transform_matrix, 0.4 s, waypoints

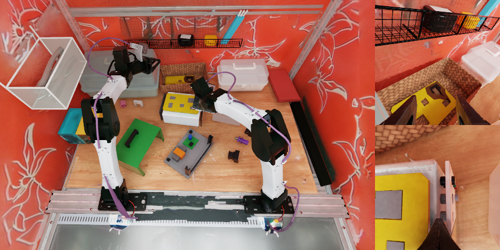R 444 -34 97, 57 8 -82, -14 -97 -20, 0. L 617 193 220, 67 -71 -24, -63 -71 33, 35. Camera -117 12 845, 51 3 -86, 2 -100 -2
right matrix: 0.812 -0.143 0.566 0.444 -0.228 -0.970 0.083 -0.034 0.537 -0.196 -0.820 0.097; gripper: 0.000
left matrix: 0.405 -0.625 0.667 0.617 0.072 -0.705 -0.705 0.193 0.912 0.334 -0.240 0.220; gripper: 0.035

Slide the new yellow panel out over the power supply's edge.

right matrix: 0.820 -0.139 0.555 0.442 -0.217 -0.973 0.078 -0.036 0.529 -0.185 -0.828 0.093
left matrix: 0.756 -0.370 0.540 0.541 0.455 -0.297 -0.840 0.228 0.472 0.880 -0.056 0.233; gripper: 0.036
